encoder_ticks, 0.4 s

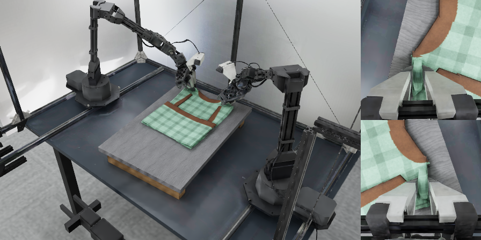R joints -40 8 24 18 30 -39, 256 -91 111, 16 48 -87, 97 -24 4, 12. L joints 35 8 24 -6 29 20, 248 90 108, 22 -44 -87, -93 -36 -5, 12. Camera -827 -729 989, 60 50 -62, 64 -77 0
1588,2136,2324,2256,2384,1610,12,2447,2142,2318,1974,2383,2280,12

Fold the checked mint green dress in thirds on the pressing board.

1646,1937,2395,2205,2336,1589,0,2355,1946,2378,2184,2348,2135,0
